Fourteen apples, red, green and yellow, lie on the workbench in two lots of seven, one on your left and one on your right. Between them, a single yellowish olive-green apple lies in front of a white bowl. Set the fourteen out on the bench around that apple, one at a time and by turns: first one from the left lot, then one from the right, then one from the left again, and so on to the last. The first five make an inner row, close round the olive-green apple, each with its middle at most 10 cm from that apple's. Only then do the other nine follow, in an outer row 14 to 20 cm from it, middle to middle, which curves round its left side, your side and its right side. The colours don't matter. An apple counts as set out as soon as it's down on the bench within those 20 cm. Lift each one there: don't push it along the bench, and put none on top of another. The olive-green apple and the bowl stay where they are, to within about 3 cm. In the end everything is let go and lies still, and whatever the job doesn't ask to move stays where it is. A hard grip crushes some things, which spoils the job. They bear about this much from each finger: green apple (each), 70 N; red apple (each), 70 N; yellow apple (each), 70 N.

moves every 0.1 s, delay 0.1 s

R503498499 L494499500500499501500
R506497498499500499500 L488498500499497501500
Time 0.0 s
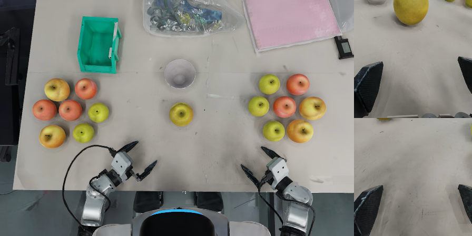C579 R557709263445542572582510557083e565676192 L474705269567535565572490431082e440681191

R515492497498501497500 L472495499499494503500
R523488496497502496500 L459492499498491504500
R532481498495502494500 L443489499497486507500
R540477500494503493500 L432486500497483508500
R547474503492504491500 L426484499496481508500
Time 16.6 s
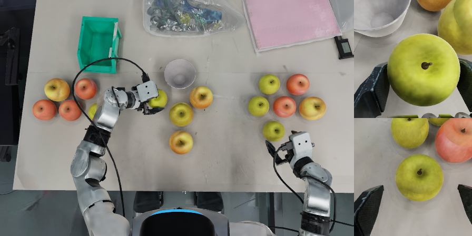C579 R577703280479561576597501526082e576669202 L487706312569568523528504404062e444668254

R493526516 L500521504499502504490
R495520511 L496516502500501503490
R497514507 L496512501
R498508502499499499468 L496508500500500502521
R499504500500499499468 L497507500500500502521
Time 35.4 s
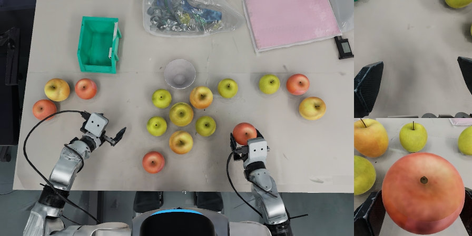C579 R546699281483538591598501518068e567677196 L445704295533563570589505454082e422665218

R432496454502456501490 L459498533499446500500
R434499451501456501490 L458497529497446502500
R441504456500461500490 L464497523495451502500
R447508462499465500490 L469498517494455501500
R461509473499475500490 L477499509495467501500
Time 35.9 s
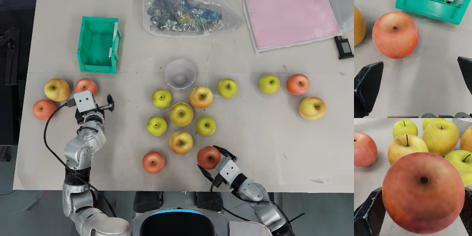C579 R517699262431537562567500574068e572671195 L429702309472563573594504533082e434680232

R475509480498484500490 L485500505497478501500
R489508488497493499490 L492499502498490502500
R495504495498498500490 L497497502500496502500
R499502498 L500495502
L501495503
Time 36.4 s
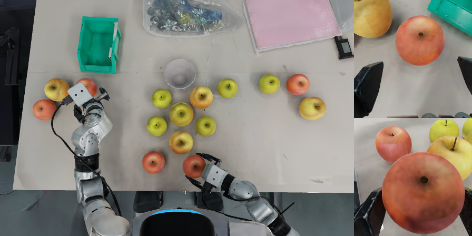C579 R508701256421539547551501586068e572673200 L424703310455566560582505557082e441681239

L502495503
L503495503
L503496503
L502497502
L502498501
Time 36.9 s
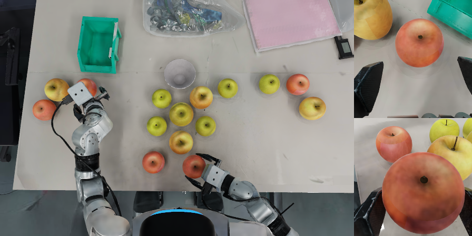C579 R508702256421539547552501586068e572673199 L424702310454565560582505557082e441681240

hold
hold
hold
hold
R494504496500496500490 L496504505
R489508492500492499490 L494507509
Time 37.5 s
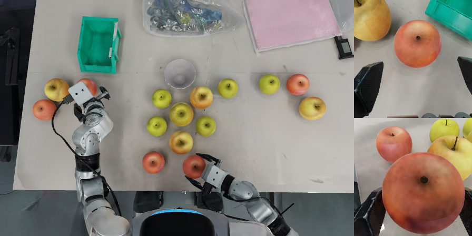C579 R508702255421538547551501586068e572674200 L424701311454564561583506556082e441681240

R484516489499488498490 L488516516
R483522487499488498490 L484522520
R488521490499491499490 L483522518
R494517492499495499490 L484520514
R498510496499498499516 L489514509
